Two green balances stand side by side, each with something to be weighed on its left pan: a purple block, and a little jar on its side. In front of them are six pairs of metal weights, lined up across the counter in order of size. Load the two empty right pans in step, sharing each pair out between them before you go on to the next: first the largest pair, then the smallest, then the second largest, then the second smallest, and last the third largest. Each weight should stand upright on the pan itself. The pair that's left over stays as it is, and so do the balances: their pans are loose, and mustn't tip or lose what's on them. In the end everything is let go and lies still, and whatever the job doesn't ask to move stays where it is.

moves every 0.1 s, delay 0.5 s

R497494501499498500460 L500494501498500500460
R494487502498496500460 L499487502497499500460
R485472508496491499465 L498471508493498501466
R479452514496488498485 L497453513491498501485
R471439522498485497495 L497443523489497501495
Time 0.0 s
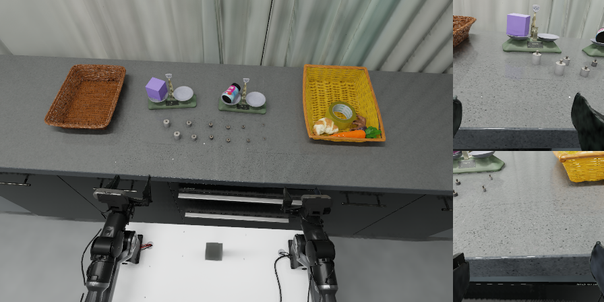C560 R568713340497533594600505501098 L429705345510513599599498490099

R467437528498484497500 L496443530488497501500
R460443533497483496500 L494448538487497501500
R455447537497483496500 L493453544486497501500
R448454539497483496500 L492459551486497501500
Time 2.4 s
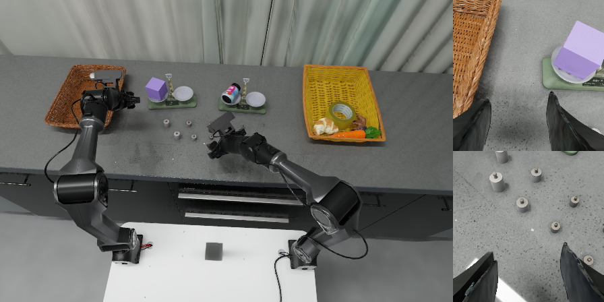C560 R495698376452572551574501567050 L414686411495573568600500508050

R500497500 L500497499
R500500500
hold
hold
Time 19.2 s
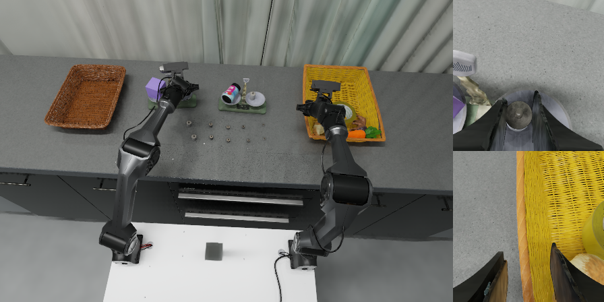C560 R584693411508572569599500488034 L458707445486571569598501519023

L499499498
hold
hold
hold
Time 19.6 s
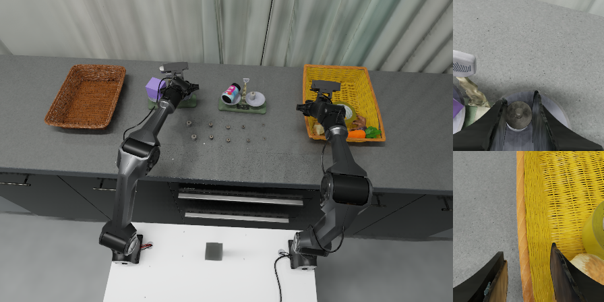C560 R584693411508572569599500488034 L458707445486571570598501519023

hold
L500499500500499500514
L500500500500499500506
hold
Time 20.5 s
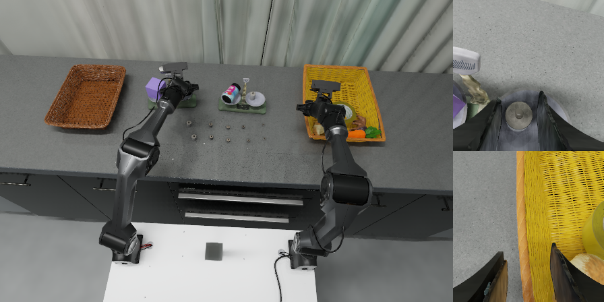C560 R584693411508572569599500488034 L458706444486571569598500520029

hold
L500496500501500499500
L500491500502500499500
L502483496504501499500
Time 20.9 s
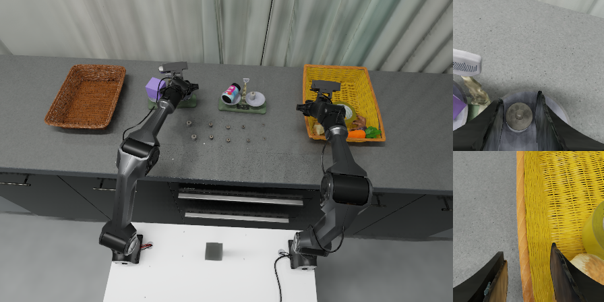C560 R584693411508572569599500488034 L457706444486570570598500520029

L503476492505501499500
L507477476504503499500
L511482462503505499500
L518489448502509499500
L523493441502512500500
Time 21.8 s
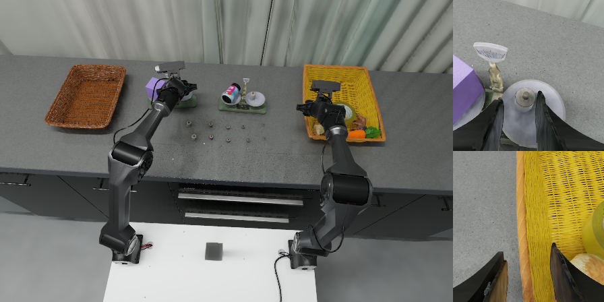C560 R584693411508572569599500488034 L458696433488568573598498517029

L586513475498532502500
L588514476497533502500
L590514477497532501500
L591514477498532501500
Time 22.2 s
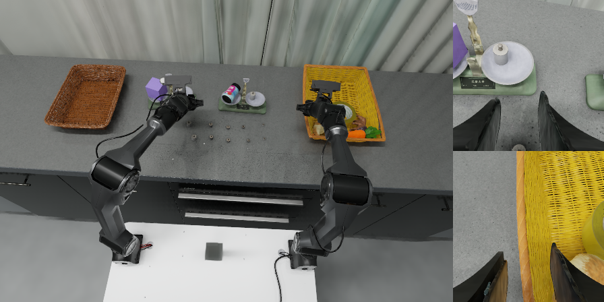C560 R584693411508572569599500488034 L471692415504565576600498496034

L591514477498531500500
L590515476498529500500
L584523475497526500500
L579531473496523500500
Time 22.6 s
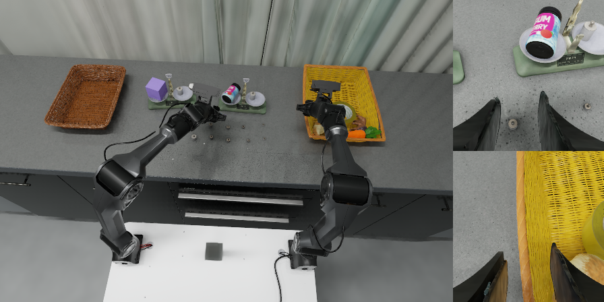C560 R584693411508572569599500488034 L498693406528567569592501462034

L560539482496516500500
L544542491496510499500
L526535499497504498500
L515524506498501496500
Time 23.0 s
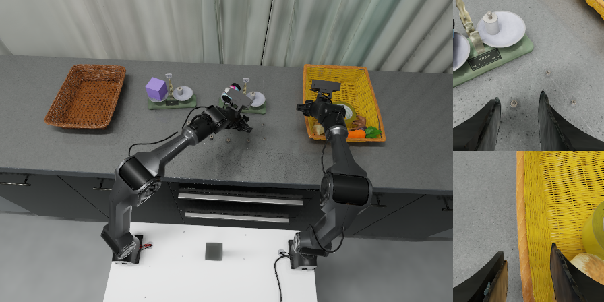C560 R584693411508572569599500488034 L525696398547568556575503434034

L511510505500500495500
L510501503500500494500
L508497502500500494500
L507497502500500495500
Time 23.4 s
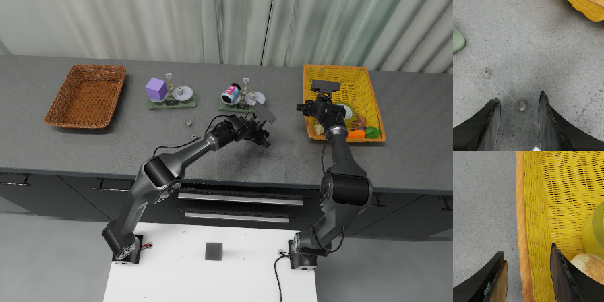C560 R584693411508572569599500488034 L540710393551573546564504423034

L507498501499500495500
L507498501499500495500
L506498501499500496500
L503498502500499497500
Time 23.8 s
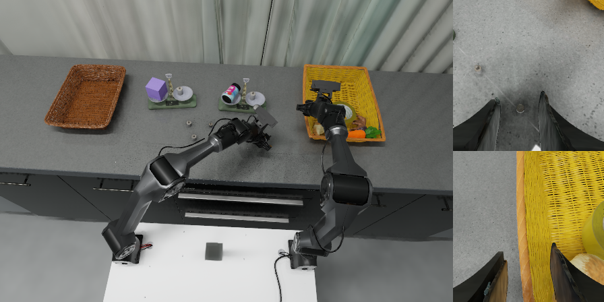C560 R584693411508572569599500488034 L541713393551573546564504423034

L501499501
hold
hold
hold
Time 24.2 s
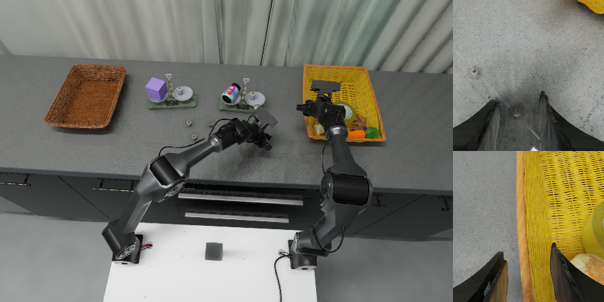C560 R584693411508572569599500488034 L542713393553572545564501423034

hold
hold
hold
hold
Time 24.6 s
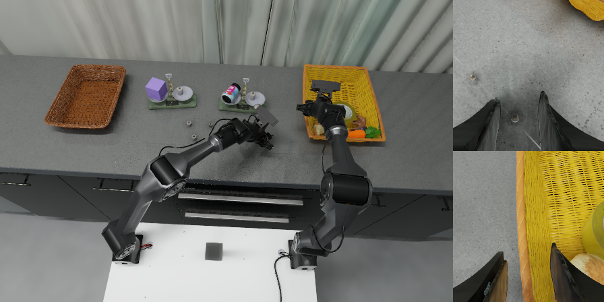C560 R584693411508572569599500488034 L543712394554570546564501423034

hold
L500498500
L501503501
L501508502
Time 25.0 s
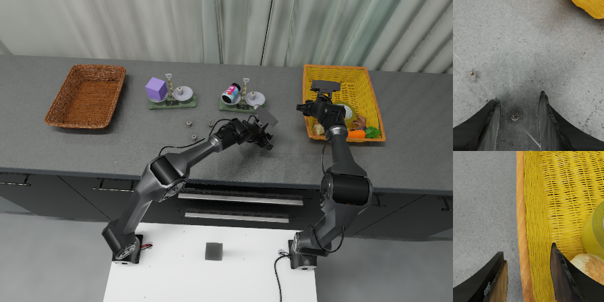C560 R584693411508572569599500488034 L543713394554571545564500423034

L502514503500501500500
L502520504500502501500
L501520504
L501518503
L500512502
L500507501
L500505501
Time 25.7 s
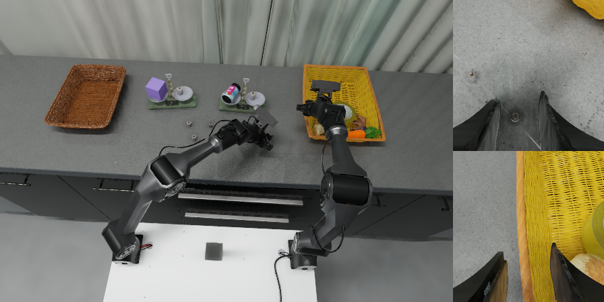C560 R584693411508572569599500488034 L543715394555570546564501423034

L501505500
L500504500
L500505500
L500503500
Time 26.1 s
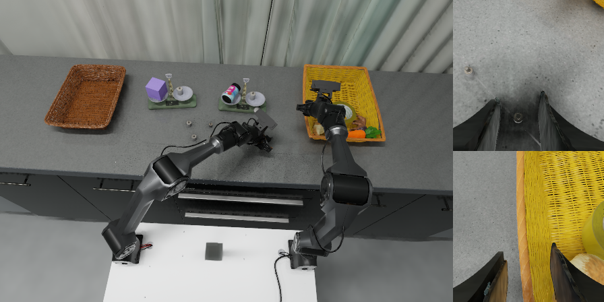C560 R584693411508572569599500488034 L543719395554571545563501423034

L500503500
L500502500500500500473
L500501500500500500473
L500500500500500500486
hold
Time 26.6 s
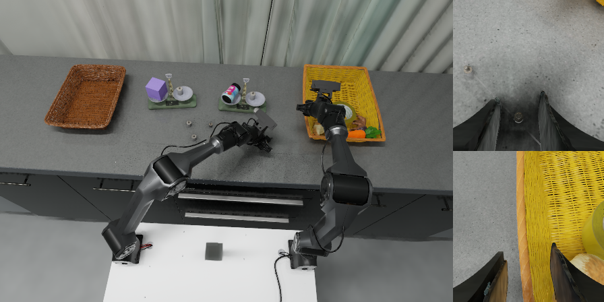C560 R584693411508572569599500488034 L543719395554571545563501422034

hold
hold
hold
hold
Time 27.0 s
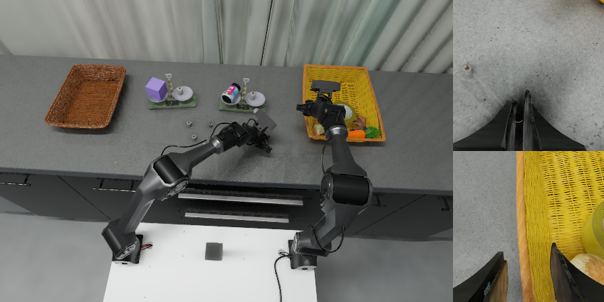C560 R584693411508572569599500488034 L543720395554571545563501422007

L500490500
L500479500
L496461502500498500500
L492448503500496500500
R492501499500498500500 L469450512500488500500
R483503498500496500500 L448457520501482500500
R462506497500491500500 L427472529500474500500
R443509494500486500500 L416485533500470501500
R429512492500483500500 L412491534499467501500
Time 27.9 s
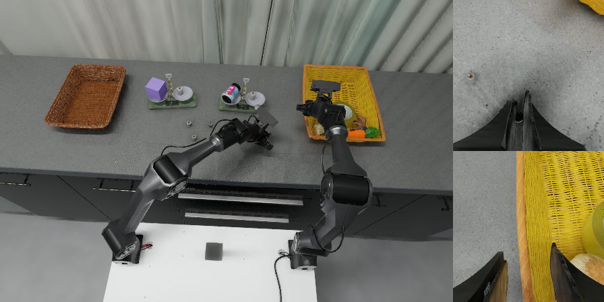C560 R584693411508572569599500488034 L543712396554571545564500423007

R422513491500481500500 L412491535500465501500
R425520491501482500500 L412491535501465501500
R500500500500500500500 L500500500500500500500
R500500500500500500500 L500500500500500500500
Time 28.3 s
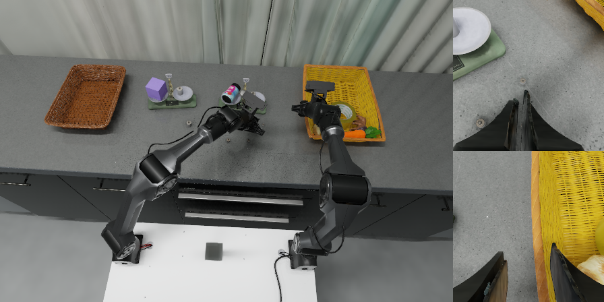C560 R574695412503572570600500496034 L524701404542571557581499441005

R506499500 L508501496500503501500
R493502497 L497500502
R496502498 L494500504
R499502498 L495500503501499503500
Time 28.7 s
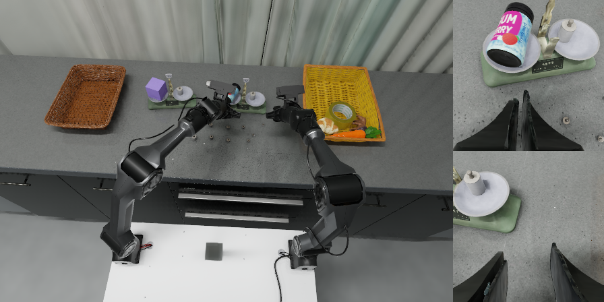C560 R552698410490571570599500515034 L501698415523570567595498470005

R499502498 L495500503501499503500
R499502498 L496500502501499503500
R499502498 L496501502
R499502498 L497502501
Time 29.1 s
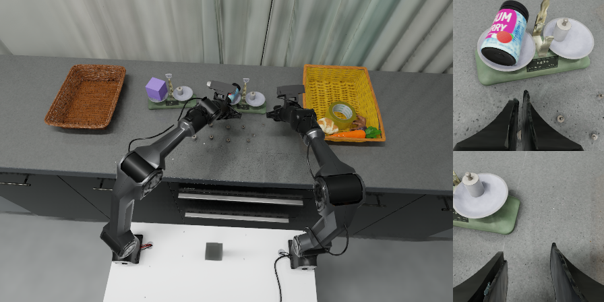C560 R555697411492571570599500512034 L505698412527571565594495466005

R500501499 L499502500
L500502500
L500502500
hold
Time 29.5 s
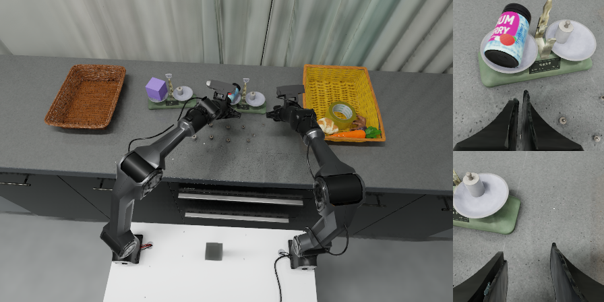C560 R555697411491571570599500512034 L504697413526570566594497466005

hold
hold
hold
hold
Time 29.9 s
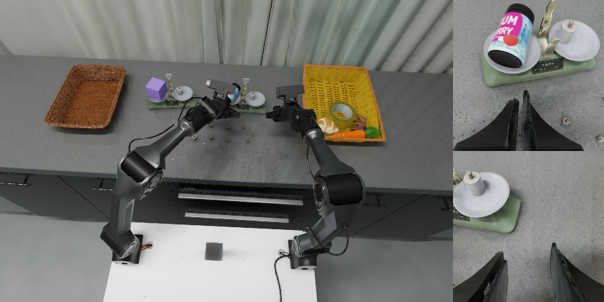C560 R555697411491571570599500513034 L504698413525571566594498466005

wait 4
L500500499500500500531
L501500499500500500531
L500501500500500500517
L500501500
hold
hold
hold
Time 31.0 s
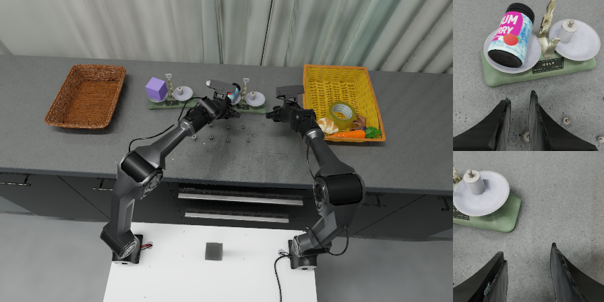C560 R555698410491571570599500513034 L504698413525571566594498466033

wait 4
R506499500500502500500 L509500494500504500500
R513497501500503500500 L518499489501507500500
R530493503500507501500 L538499477501518501500
R545489505500511501500 L558498465501528500500
R548486505500512501500 L569505458502534500500
R545486505501511500500 L571512457502536500500
R534489503501508500500 L555523472502526499500
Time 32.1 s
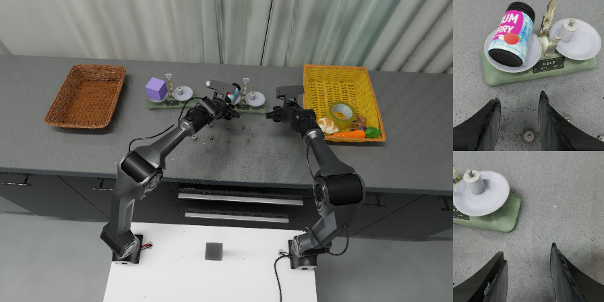C560 R555698410492571569599500512034 L505698412525571566594499465034

R525492503500506500500 L540531485501516498500
R515495502500504500500 L523526498500507497500
R508497501 L512520505500502497500
R504500501 L507507504500500496500
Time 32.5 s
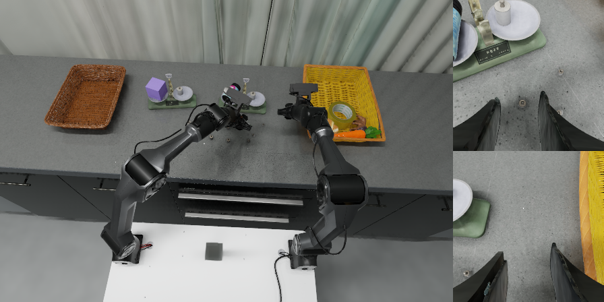C560 R569695412499572570600500501034 L523701400544571555577502436034

R504500501 L505498503501499496500
R504500501 L504494502500499496500
R504500501 L503493501500500496500
R503500501 L503493501500500496500
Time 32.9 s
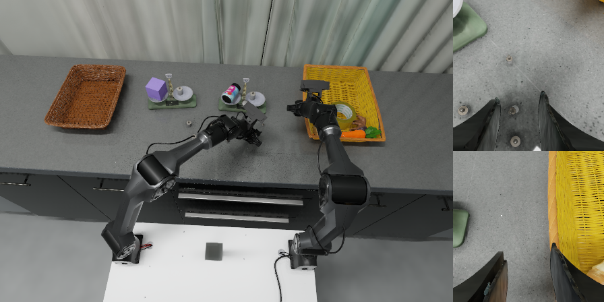C560 R575693412502572570600500496034 L532712396550572548567503426034

R502501500 L503493501500500496500
L502493501500499497500
L501495501
L501495501
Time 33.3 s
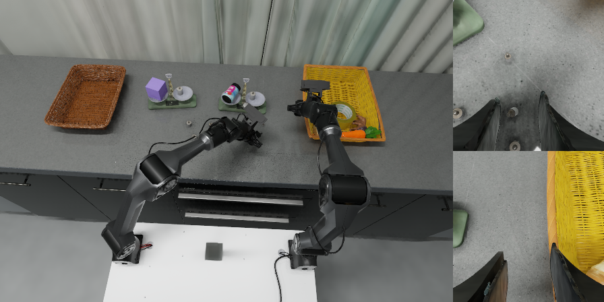C560 R575693412503572570600500496034 L533714397550572548567503426034

L500496501
L500496501
L501496501
L501496500
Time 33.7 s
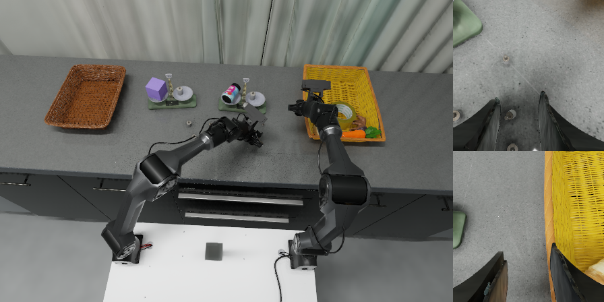C560 R576692412503571570600500495034 L533713397551571548567502426034

L501497500
L500498500
hold
hold
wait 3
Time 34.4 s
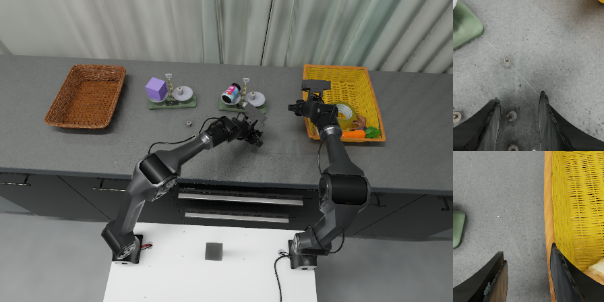C560 R576692412503571570600500495034 L533713397552571548567501426034

L500506501
L501512502
L501520504
L501528504
L500531503
L499527502
L499518501
L499512501
L498510501
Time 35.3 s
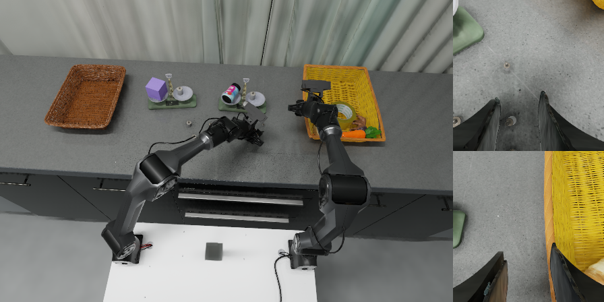C560 R576693412503572570600500495034 L534714398553569549568501426034

L498510500
L498510500
L499510500
L499509500499501502488
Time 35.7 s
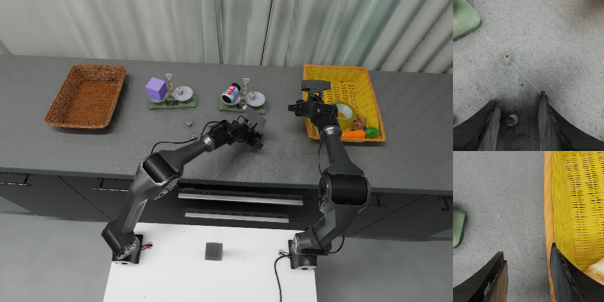C560 R576693412503572570600500495034 L534718398553570549568500426034

L499507500499500502488
L499503499499500501494
hold
hold
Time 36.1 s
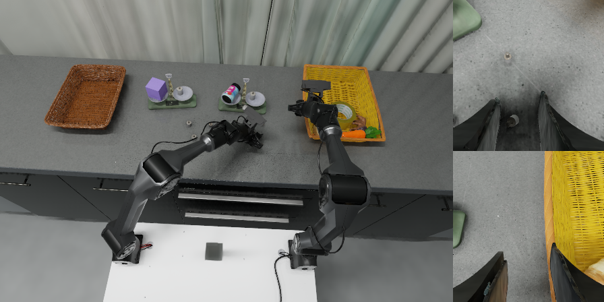C560 R576693412503572570600500495034 L534719399552570549567501426034

hold
L499500499500500500493
L499500499500500500493
hold
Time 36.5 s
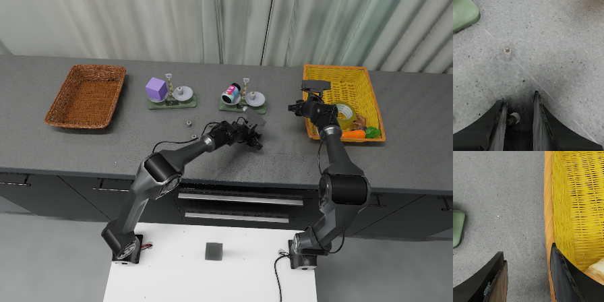C560 R576693412503572570600500495034 L534721399552571548567501426023

hold
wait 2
L500500500500500500495
L500500501500500500495
hold
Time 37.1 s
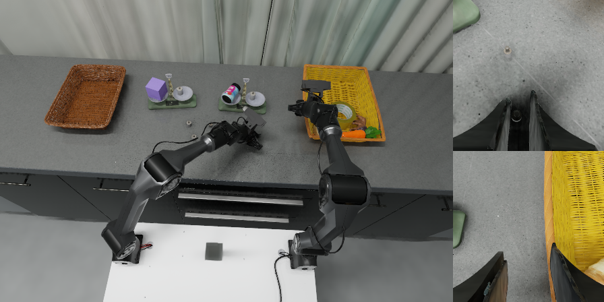C560 R576693412503572570600500495034 L534721398552571548567501426017

hold
hold
hold
hold
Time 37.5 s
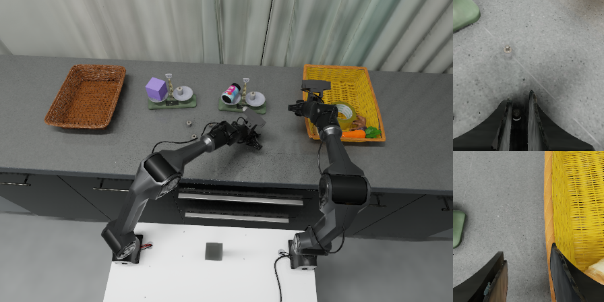C560 R576693412503572570600500495034 L534721398552571548567501426013

hold
hold
hold
L501500500500500500495
L501500500500500500495
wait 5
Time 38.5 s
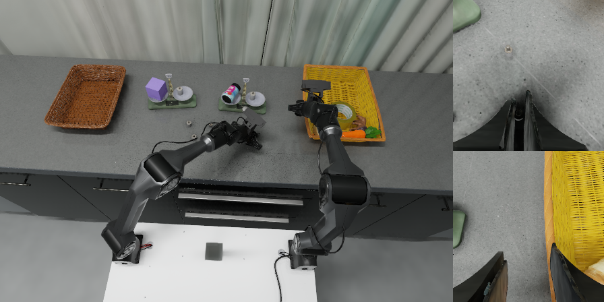C560 R576693412503572570600500495034 L534721398552571548567501426008

hold
L500491499
L500482499
L497465501500498500500
L495450502501496500500
L476447510501490499500
L458453517502484499500
R490502499500497500500 L437468526501476500500
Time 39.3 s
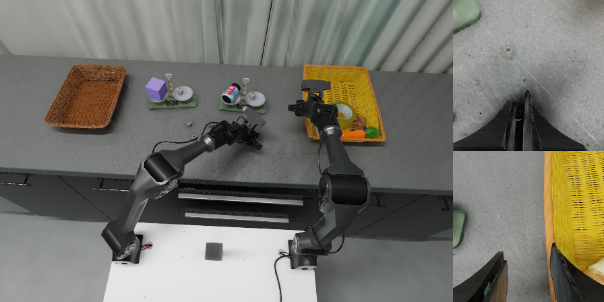C560 R576693412503572570600500495034 L534720398551571547567501426007

R480504498500495500500 L424481532501471500500
R455508495500489500500 L418489533500467501500
R433512493501484500500 L416492533500466501500
R422518490501481500500 L416492533500465501500
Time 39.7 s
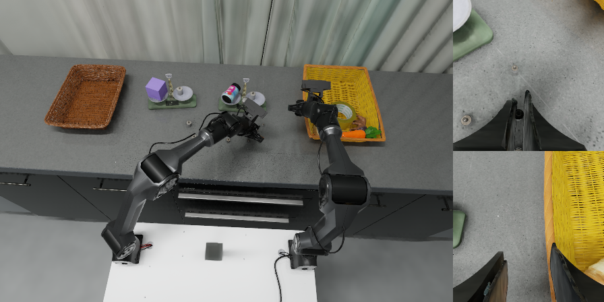C560 R576693412503572570600500495034 L530706401548571551573500432007

R420523489501481500500 L415492532500465501500
R439529495501486500500 L416493532500467502500
R457536501501490500500 L418491532501469503500
R480532505501496500500 L432493533501475503500
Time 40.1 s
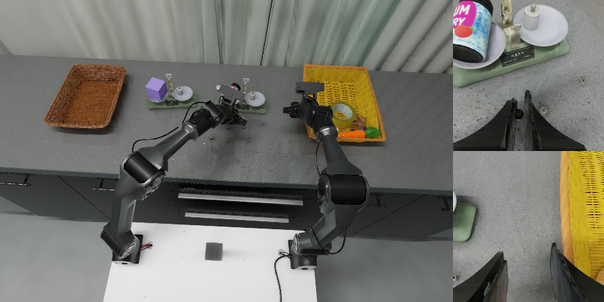C560 R565696411497572569600500504034 L506700412528571565592499461007

R493525507 L445499534500480504500
R497511505 L463506538499487505500
R497503503 L473510541499491505500
R498498501 L481510533499495505500
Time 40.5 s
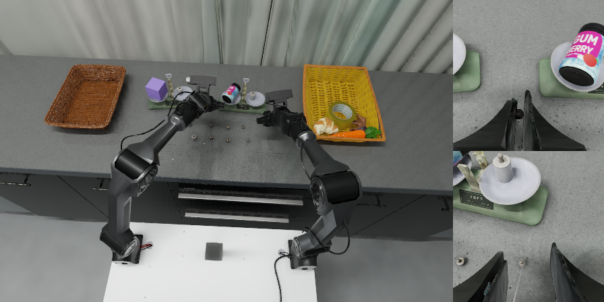C560 R543706409485572568598500522034 L481696423504571571600497498007

R498498500 L485508523498497505500
R498498500 L489504511498498505500
R498498500 L492499504499499504500
R499498500 L493497500500499504500
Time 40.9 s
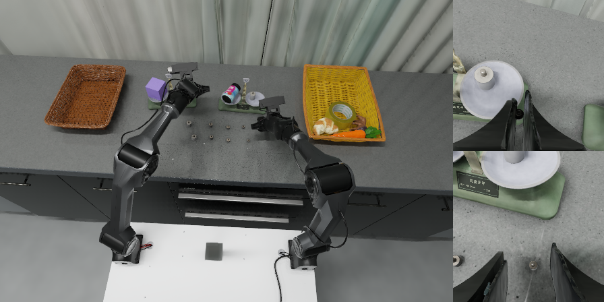C560 R542712411484572568597500523034 L469696436491570571599496516007

R499498500 L493497499500499504500
L492497499500499504500
L492497499500499504500
L493497499500500503500
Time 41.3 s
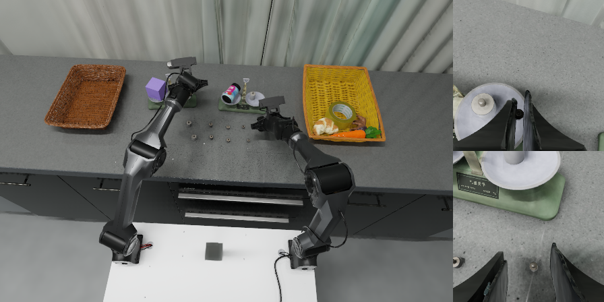C560 R542712411484572568597500523034 L467699443489571569598498518007

L495497500
L496497500
L497497500
L498498500
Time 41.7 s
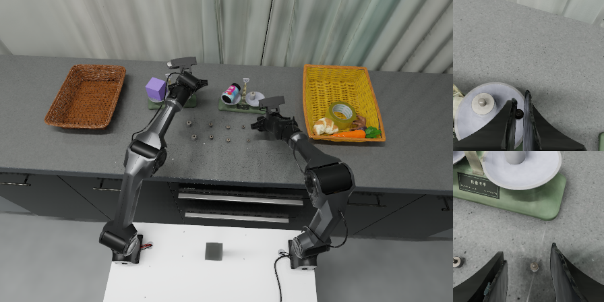C560 R541712411484572568597500523034 L467699442488572569598498518007

L499498500
L500498500
hold
hold
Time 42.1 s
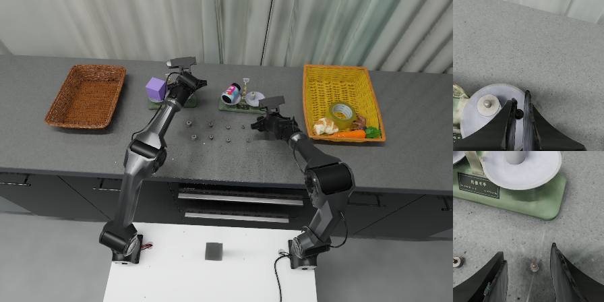C560 R541712411484572568597500523034 L466699442487571569598501518007

hold
R500504501 L501504505
R501509502 L500509511
R502515504 L499520512500499500500
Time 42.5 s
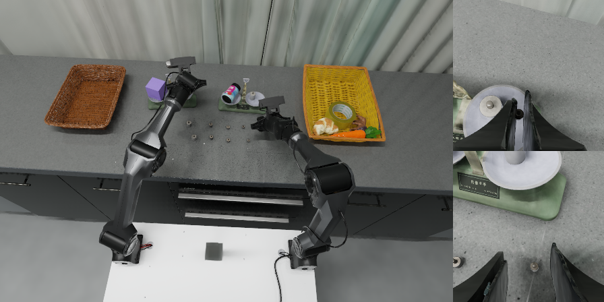C560 R541712411484572568597500523034 L465699442487571569598501518007

R503523504499501501500 L498532510
R504523503 L500532507
R504519502 L501526505
R504512501 L501519504
R503509501 L500515503
R503508500 L500508503
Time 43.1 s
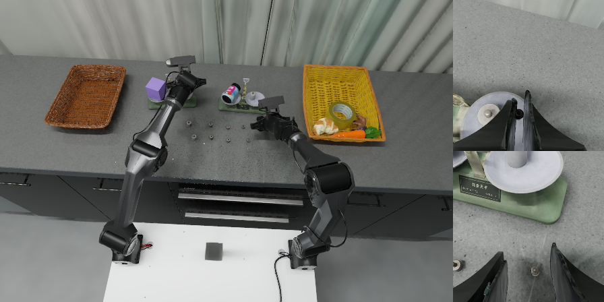C560 R541714412483570569597500524034 L465702445486571569598501518007

R503507499 L500503502
R503507499
R503507499
R503506499
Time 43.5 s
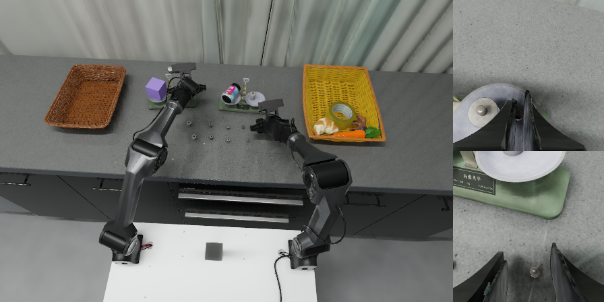C560 R541717413483570569597501523034 L464709446486572568598502519007

R502504499
hold
hold
hold
